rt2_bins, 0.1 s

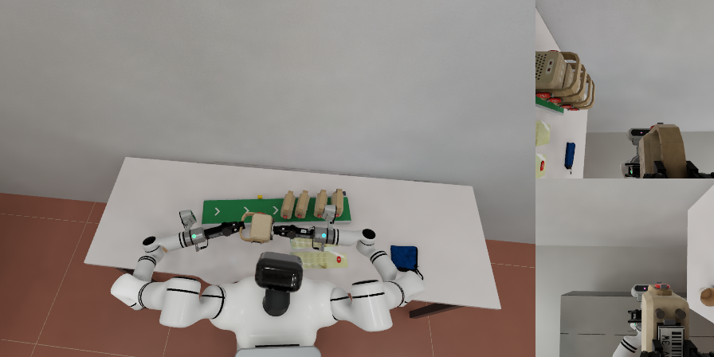R 275 -3 305, 10 100 -1, 1 -1 -100, 25. L 293 127 306, 27 -96 0, 0 0 100, 22. Camera -120 2 1398, 49 2 -87, 1 -100 -2

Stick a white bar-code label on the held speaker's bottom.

0 128 128 128 128 128 128 181 128 128 128 128 128 128 253
